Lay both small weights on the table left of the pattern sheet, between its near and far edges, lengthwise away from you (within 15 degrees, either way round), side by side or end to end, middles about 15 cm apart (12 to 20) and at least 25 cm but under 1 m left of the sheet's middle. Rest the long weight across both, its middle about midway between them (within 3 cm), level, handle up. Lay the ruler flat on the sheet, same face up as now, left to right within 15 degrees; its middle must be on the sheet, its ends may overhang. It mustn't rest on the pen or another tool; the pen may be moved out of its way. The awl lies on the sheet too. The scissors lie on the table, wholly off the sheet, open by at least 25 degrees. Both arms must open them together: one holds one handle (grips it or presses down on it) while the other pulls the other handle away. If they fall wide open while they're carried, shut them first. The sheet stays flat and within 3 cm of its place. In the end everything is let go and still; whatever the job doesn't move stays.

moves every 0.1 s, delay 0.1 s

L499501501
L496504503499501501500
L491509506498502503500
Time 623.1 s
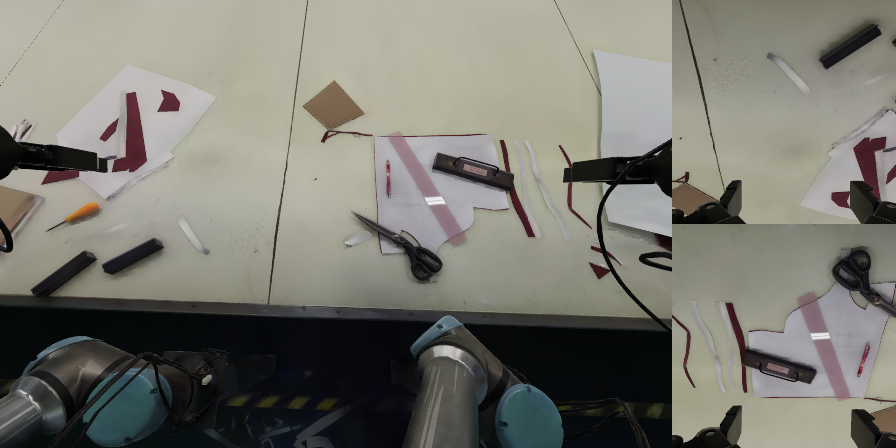C566 R601592314504588548400503504088 L393594320499588547400498503088

L484515511496504505500
L477523515495506507500
L469530518493507509500
L461537520492509510500
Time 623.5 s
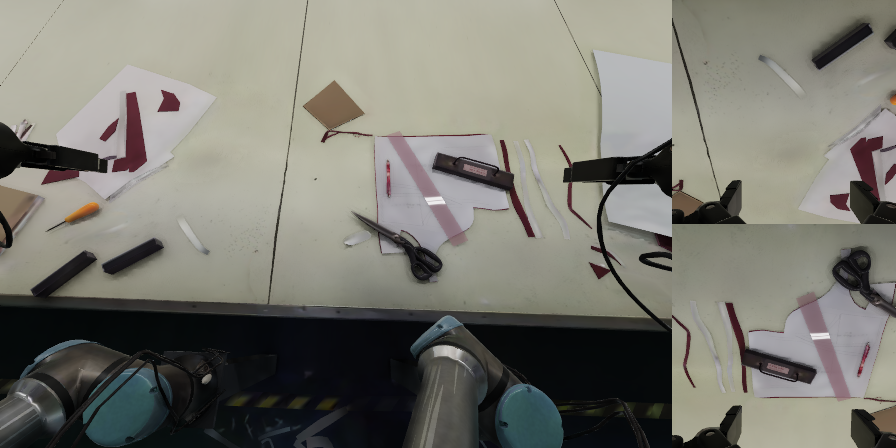C566 R601592314504588548400503504088 L389598323497590544400493507088

L452544520490510511500
L443551520488512512500
L435557517487513511500
L427563513486515511500
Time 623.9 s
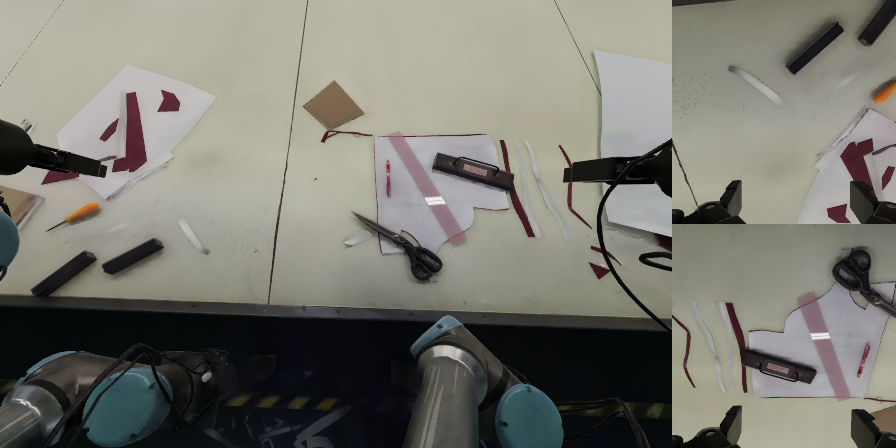C566 R601592314504588548400503504088 L377608328491593537403485516088

L421569507485516509500
L415574501484517508500
L411578493483517506500
L409581484483517504500
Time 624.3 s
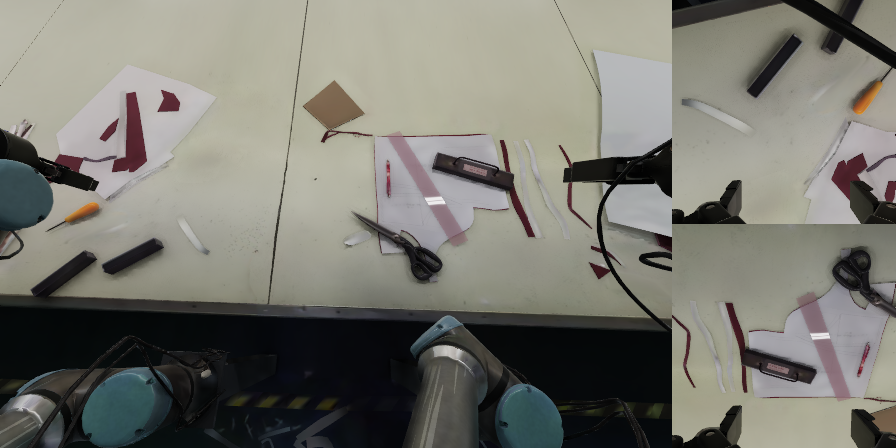C566 R601592314504588548400503504088 L358625330488596526407480531088

L408583475484518503500
L410585467485518501500
L413584459486518499500
L418583453487517497500
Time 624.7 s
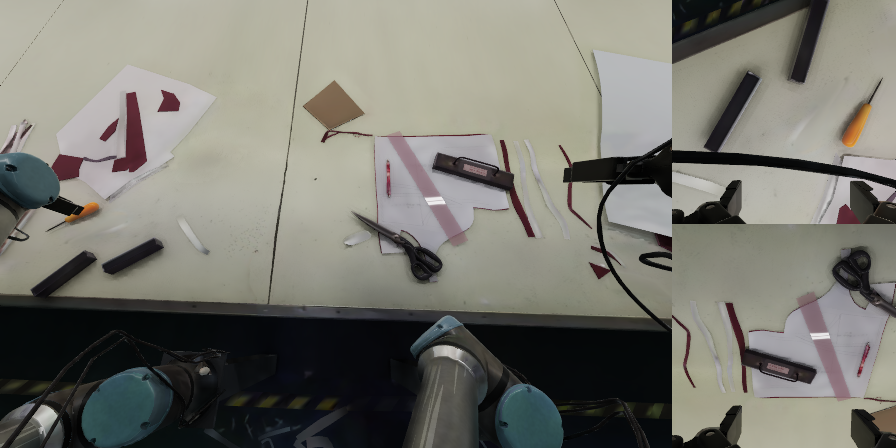C566 R601592314504588548400503504088 L339642325489598516413483545088

L425580448488516496500
L432576445489515495500
L440571444491514495500
L449565445492513494500
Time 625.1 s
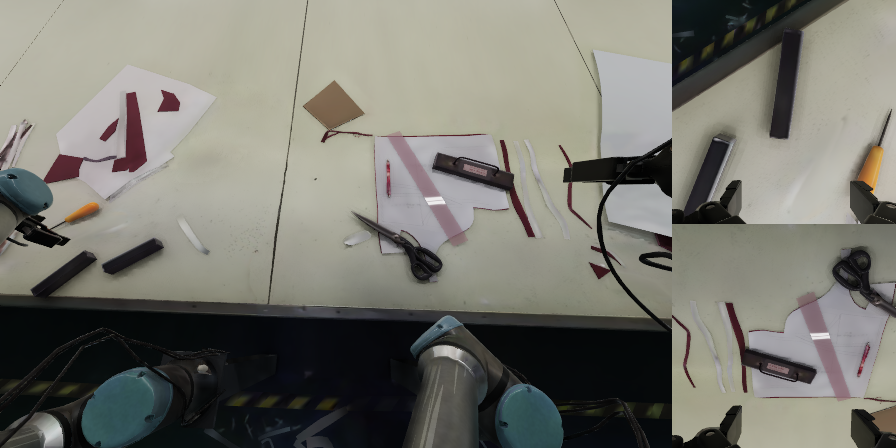C566 R601592314504588548400503504088 L318664312493600506420491560088

L458557449494512494500
L466549455495510495500
L474539463496508496500
L482528472498506497500
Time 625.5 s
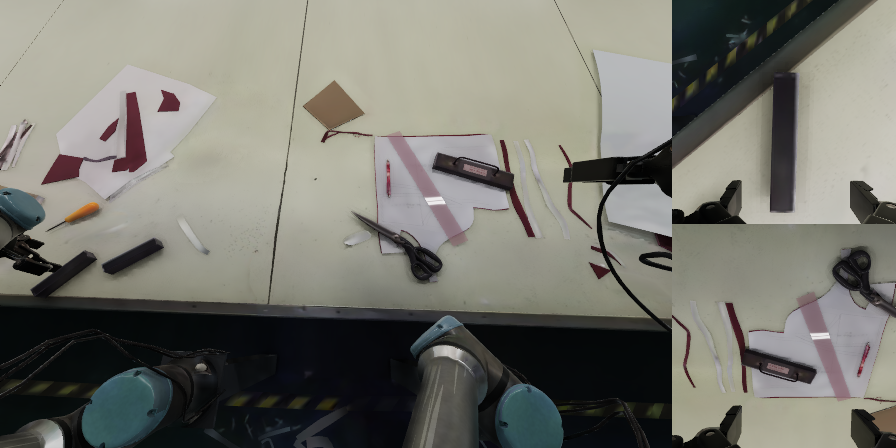C566 R601592314504588548400503504088 L308677300498600501426498567088

L489518482499503498500
L494511489
L497506494
L499503497
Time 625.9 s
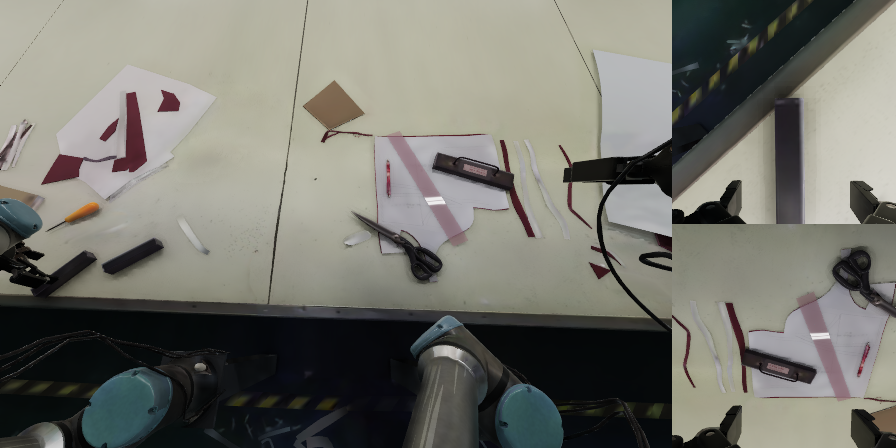C566 R601592314504588548400503504088 L306681296500600500428500569088

L499502499
hold
hold
hold
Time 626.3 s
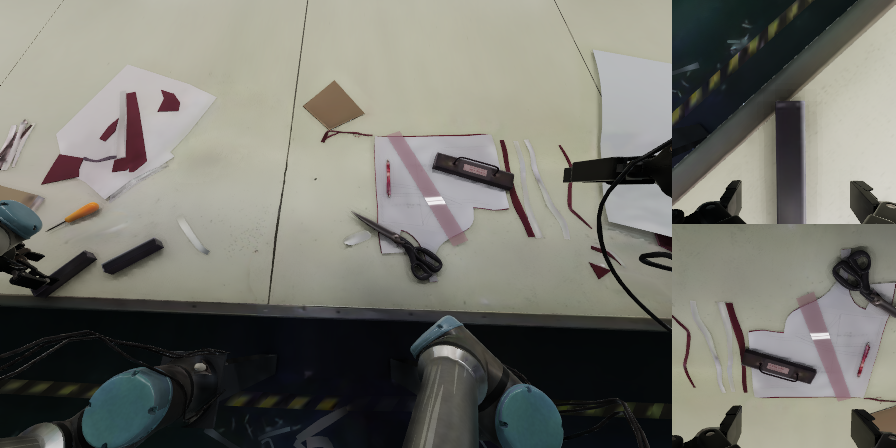C566 R601592314504588548400503504088 L305681295500600500428500569088

hold
L501512500
L502533500500499500500
L503544499
L503539499
L503527499
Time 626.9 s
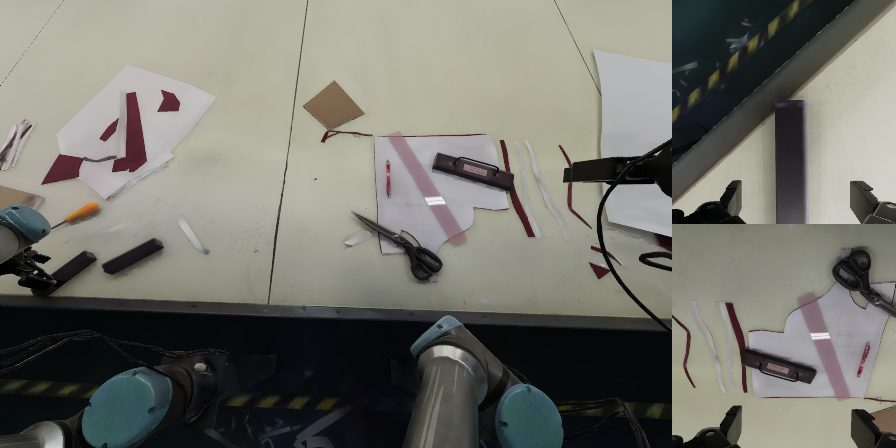C566 R601592314504588548400503504088 L306689295500600500427500569088

L502515500
L502508500
L501504500
hold
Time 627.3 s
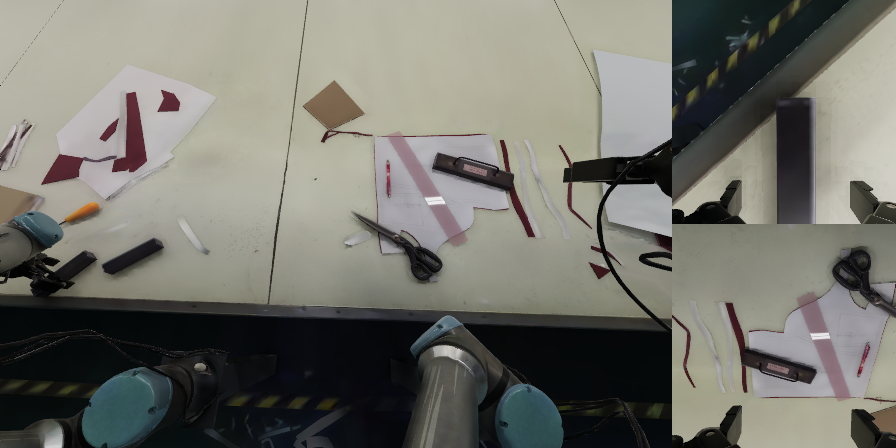C566 R601592314504588548400503504088 L306692295500600500427500569088

hold
hold
hold
hold
L500499500500500500460
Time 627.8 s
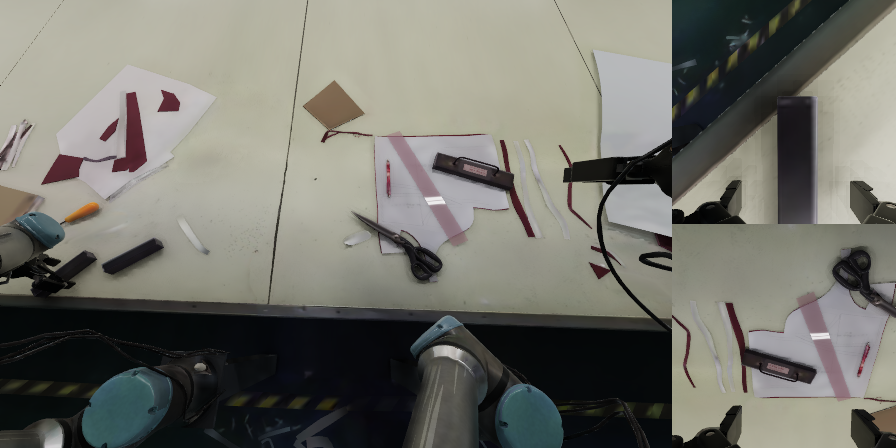C566 R601592314504588548400503504088 L306693295500600500427500568088

L500499500500500500460
L500499500500500500460
hold
L500498500500500500460
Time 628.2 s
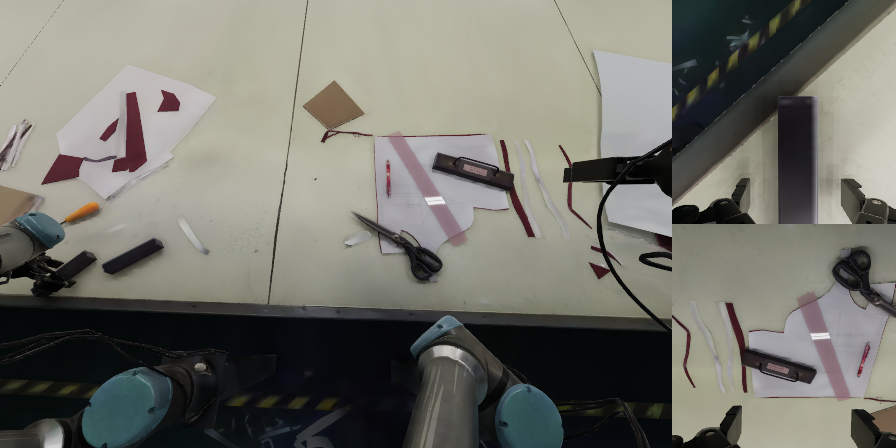C566 R601592314504588548400503504088 L306693295500600500427500568061

L500498501500500500460
L499498501500500500460
L499498501500500500460
L499499501500500500461
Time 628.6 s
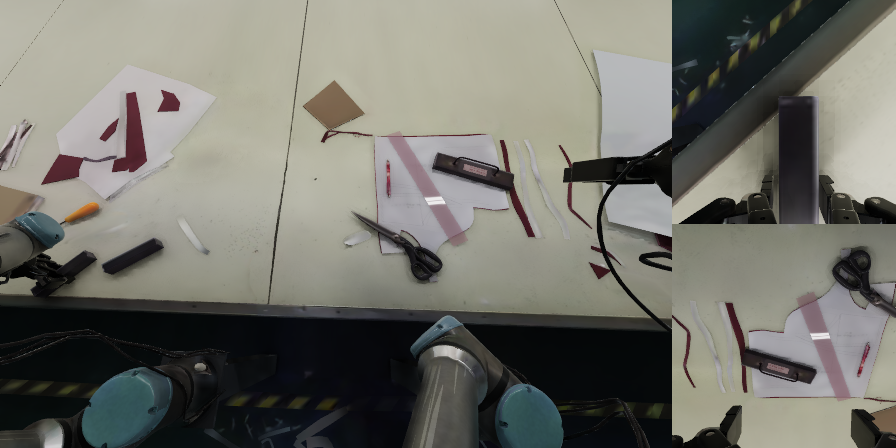C566 R601592314504588548400503504088 L306693295500600500427500568030

L500499500500500500470
L499499501500500500470
L500500500500500500470
L500494500
L500488500
L500482500
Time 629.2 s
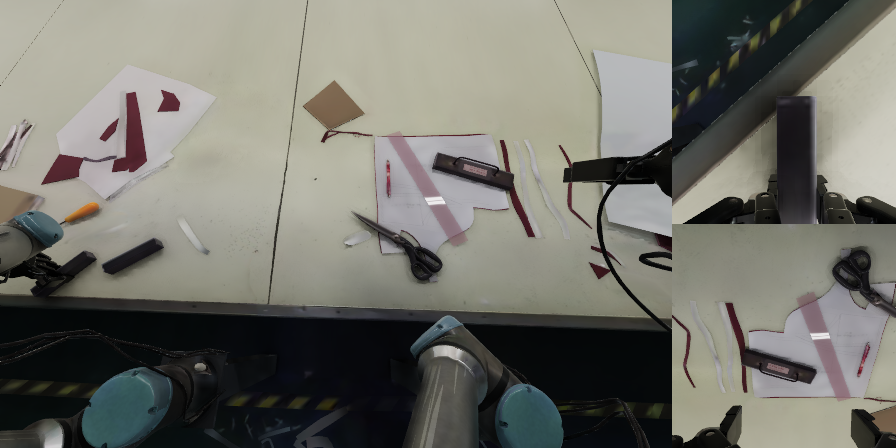C566 R601592314504588548400503504088 L306692295500600500427501568030

L500478500
L500477500
L500476500
L500481500
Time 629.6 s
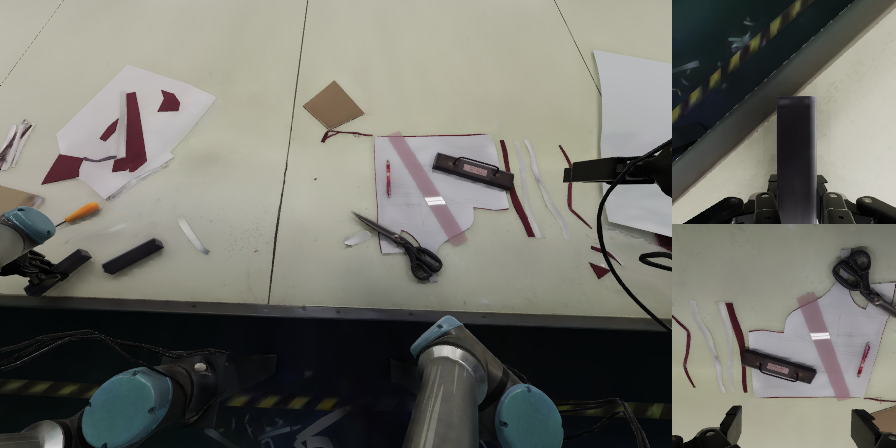C566 R601592314504588548400503504088 L306687295500600500427501568030

L500486500
L500492500
L500496500
hold
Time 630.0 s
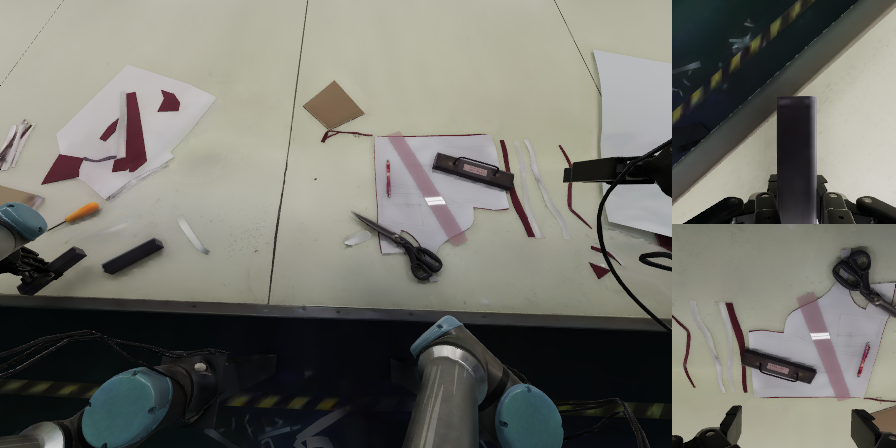C566 R601592314504588548400503504088 L306683295500600500427501568030

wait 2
L501500501
L504500506500498500490
L510499514
L516499523500496500490
L524498533500494500490
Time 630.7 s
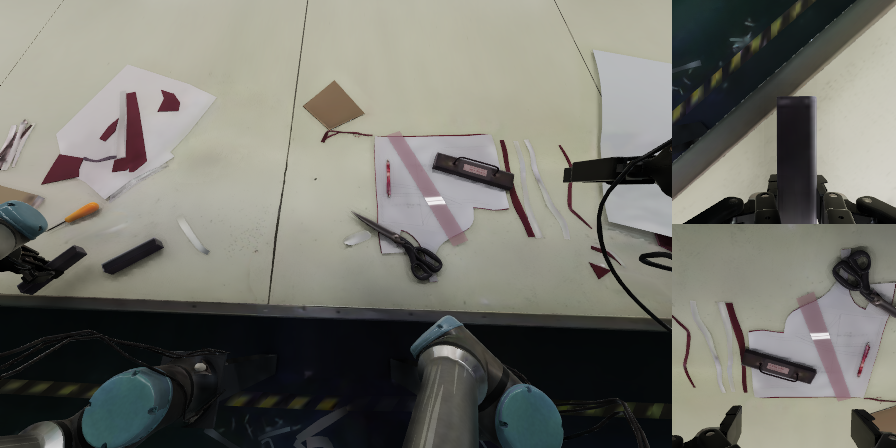C566 R601592314504588548400503504088 L307683297500600500426501567030

L532497542500492500490
L541496550500491500490
L549495557500490500490
L558495562500488500490
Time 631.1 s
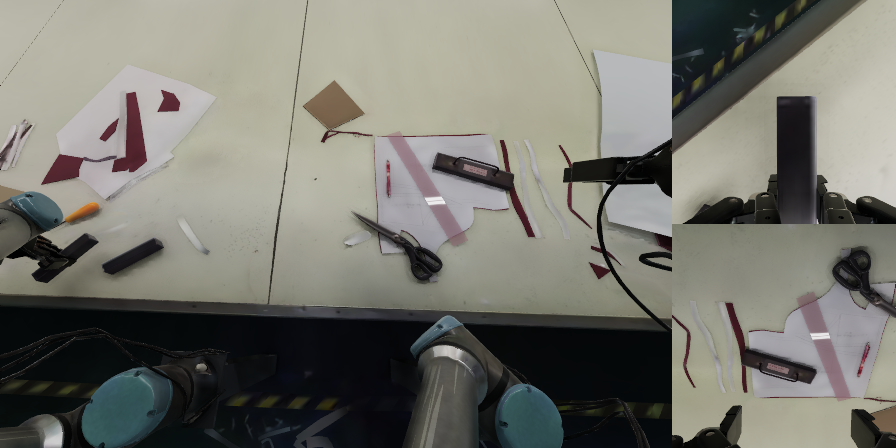C566 R601592314504588548400503504088 L315682308500600500422500562030

L567495565500487500490
L576494567500486500490
L584494567500485500490
L592493566500485500490
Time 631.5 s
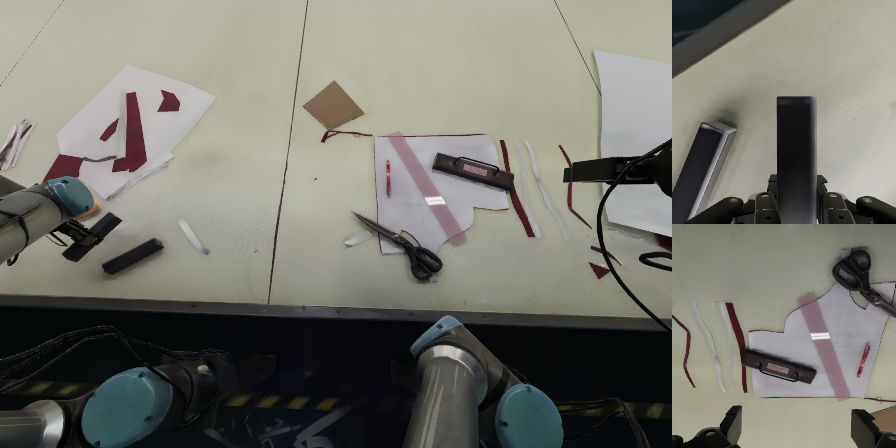C566 R601592314504588548400503504088 L332681324500600500416500553030

L599493563500484500490
L606493559500484500490
L611493553500483500490
L615493547500483500490
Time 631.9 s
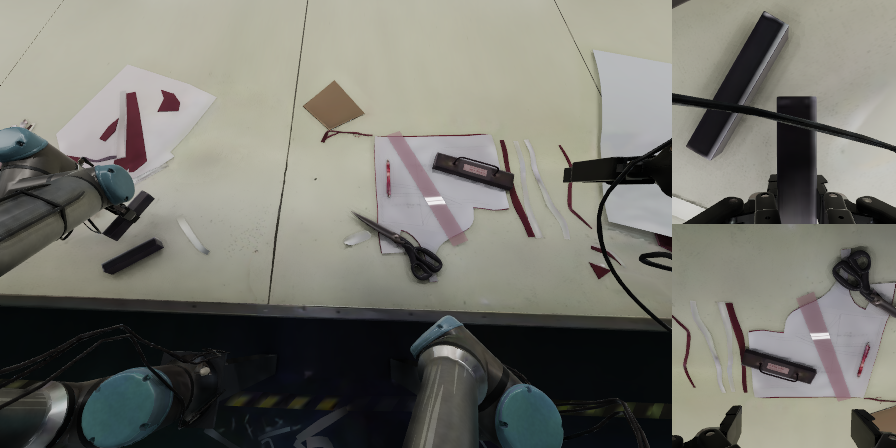C566 R601592314504588548400503504088 L356679339500600500409500542030

L618492540500483500490
L618492533500483500490
L618492525500484500490
L616493518500484500490
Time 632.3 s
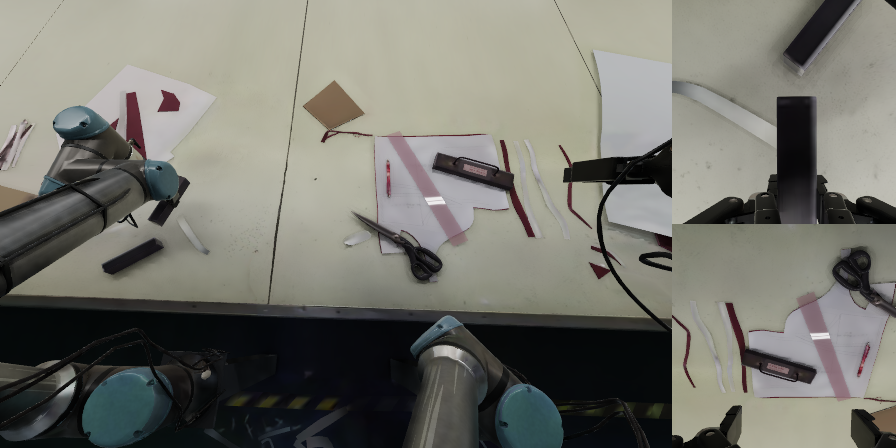C566 R601592314504588548400503504088 L384677349500600500404500528030

L612493511500485500490
L607494505500485500490
L600494500500486500490
L592495496500487500490
